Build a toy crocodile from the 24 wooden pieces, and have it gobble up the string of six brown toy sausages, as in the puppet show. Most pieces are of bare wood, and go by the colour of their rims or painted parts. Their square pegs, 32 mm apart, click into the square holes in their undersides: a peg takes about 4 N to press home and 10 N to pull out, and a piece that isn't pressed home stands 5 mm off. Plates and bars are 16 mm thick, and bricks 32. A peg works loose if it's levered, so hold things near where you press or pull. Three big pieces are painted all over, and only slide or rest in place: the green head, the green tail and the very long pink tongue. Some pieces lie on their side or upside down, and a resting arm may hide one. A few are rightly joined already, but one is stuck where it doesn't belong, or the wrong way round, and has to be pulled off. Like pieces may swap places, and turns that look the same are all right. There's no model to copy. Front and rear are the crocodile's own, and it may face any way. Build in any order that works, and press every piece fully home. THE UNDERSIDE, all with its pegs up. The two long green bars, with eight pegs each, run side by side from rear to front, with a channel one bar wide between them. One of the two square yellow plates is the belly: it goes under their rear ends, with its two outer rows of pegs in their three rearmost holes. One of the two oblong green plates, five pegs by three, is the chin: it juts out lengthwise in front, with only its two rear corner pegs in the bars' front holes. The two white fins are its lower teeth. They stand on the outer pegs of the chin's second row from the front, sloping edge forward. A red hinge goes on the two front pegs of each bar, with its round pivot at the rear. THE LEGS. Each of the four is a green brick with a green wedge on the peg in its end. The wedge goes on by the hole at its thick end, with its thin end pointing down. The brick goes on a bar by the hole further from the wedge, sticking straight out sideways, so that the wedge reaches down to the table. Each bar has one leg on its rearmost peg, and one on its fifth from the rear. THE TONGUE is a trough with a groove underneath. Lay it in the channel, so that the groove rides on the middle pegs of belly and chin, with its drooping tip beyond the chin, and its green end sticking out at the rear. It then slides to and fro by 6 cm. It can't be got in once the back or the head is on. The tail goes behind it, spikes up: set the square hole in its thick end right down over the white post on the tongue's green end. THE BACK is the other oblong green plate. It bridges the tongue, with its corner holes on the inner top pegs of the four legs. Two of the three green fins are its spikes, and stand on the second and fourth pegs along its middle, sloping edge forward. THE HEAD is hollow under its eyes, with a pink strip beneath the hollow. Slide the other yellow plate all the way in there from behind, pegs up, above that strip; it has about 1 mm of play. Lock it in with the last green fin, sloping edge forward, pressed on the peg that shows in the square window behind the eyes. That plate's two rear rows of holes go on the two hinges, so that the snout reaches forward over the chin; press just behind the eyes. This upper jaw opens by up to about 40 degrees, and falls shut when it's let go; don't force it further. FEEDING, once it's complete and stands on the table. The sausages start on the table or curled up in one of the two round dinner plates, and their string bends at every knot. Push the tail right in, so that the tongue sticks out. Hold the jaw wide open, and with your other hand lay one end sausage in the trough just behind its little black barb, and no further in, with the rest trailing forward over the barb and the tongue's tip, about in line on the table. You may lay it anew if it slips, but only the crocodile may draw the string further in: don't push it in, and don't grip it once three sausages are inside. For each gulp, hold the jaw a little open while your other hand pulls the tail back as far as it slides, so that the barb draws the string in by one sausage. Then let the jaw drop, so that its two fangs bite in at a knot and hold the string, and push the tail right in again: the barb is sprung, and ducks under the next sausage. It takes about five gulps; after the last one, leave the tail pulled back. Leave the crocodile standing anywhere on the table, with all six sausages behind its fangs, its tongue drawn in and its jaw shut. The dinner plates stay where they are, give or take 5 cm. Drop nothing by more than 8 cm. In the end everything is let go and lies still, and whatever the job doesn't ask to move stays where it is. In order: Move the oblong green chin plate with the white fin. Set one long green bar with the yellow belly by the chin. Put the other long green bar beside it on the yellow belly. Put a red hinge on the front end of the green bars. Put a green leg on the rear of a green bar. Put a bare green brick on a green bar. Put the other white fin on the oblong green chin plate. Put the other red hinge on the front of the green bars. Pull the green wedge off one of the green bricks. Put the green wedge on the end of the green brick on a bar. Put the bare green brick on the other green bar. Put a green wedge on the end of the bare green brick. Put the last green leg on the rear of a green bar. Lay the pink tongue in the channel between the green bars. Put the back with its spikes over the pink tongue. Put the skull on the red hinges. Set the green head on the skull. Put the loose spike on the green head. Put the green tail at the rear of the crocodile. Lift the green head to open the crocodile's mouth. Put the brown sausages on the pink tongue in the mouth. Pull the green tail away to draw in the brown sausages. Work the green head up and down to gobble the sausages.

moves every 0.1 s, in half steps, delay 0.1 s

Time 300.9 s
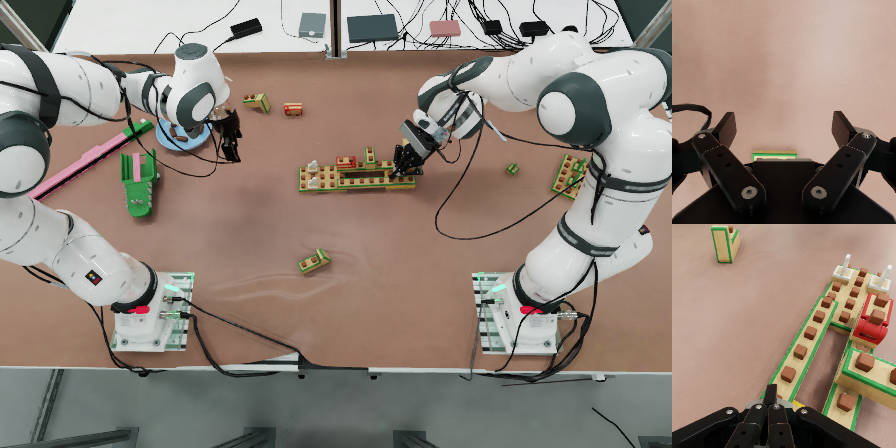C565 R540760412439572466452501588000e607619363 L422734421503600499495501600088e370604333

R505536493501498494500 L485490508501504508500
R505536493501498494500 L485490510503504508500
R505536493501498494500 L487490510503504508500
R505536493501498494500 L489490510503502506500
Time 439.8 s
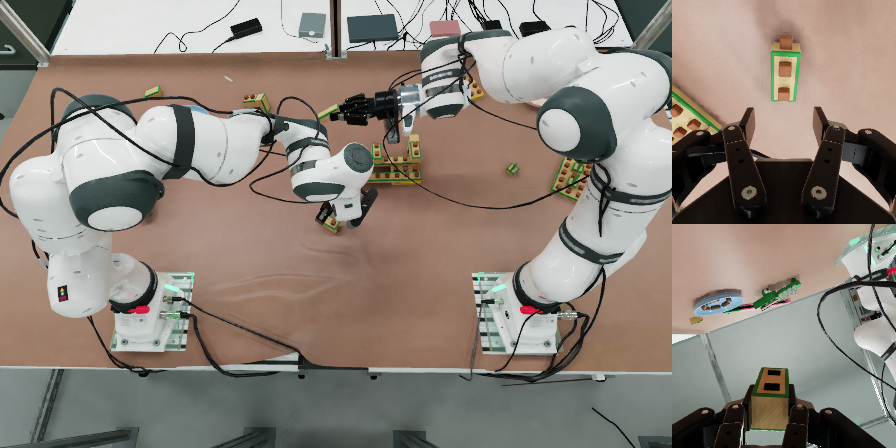C565 R493704428401515493502468405032e603615356 L488751378477597513450499414057e410620334

R496524486543480490490e495504505
R496528488549478489490e493506507
R499532490553474488490e491508507
R499538492559472488490e489508510
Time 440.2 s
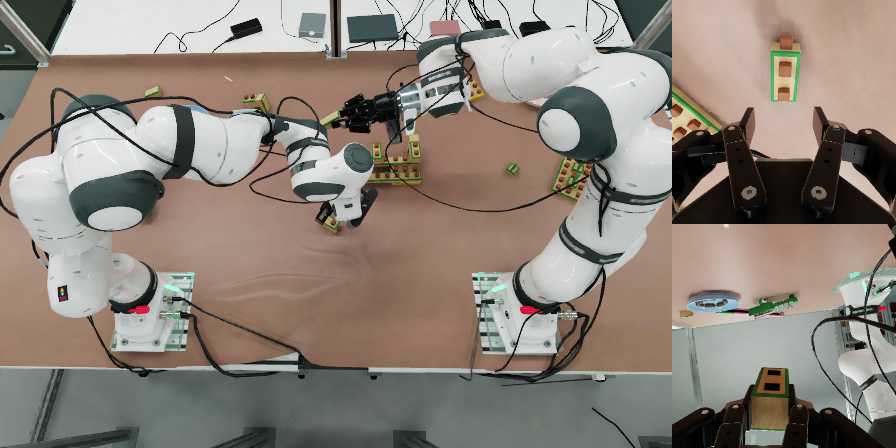C565 R493707424403521485513490401032e603616356 L488751378477597513450499414057e410620334

R501544494565470487490e487510510
R501546496569466488490e487510510
R503548495571462488490e487510510
R506548499575460489490e485510510
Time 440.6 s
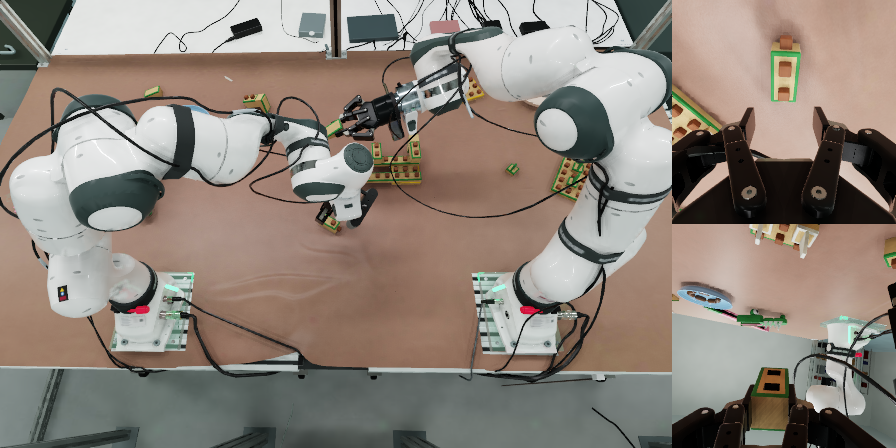C565 R495713421408531477530522407032e602616356 L488751378477597513450499414057e410620334

R510550503578456491490e485510510
R513550506580452493490e485510510
R516552510582448492490e485512510
R518550514582444494490e485512510
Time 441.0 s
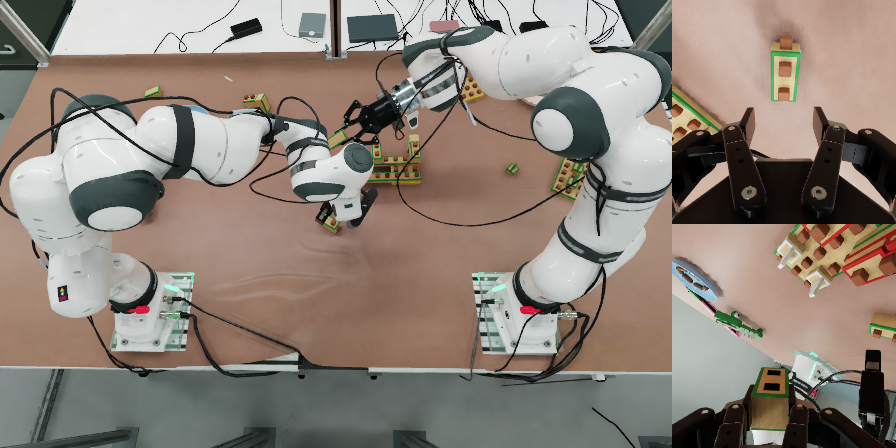C565 R499720419416544470552553433032e601617357 L488751378477597513450499414057e410620334

R521550517582440496490e485512510
R521548521583436498490e483512510
R524548527583432500490e483512510
R525546533583430500490e483512510
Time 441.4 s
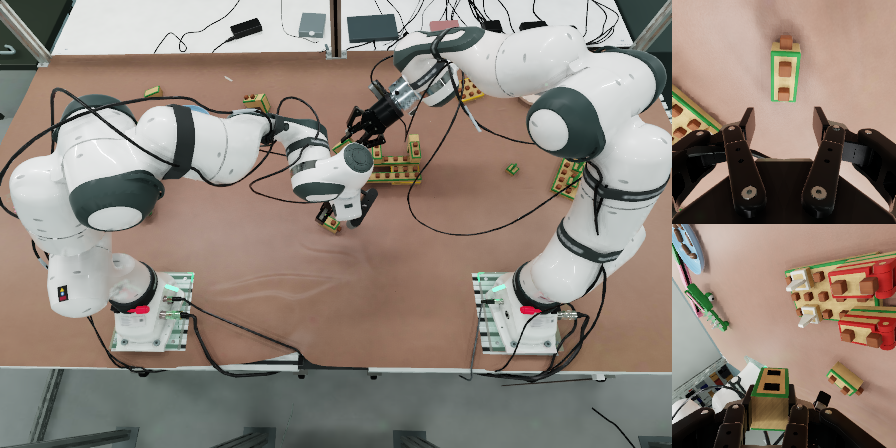C565 R504727419427558465567572480032e600618358 L488751378477597513450499414057e410620334

R525544537581426501490e483512510
R526540541579424501490e483512510
R527536545577420501490e483512510
R527534551575418501490e483514510
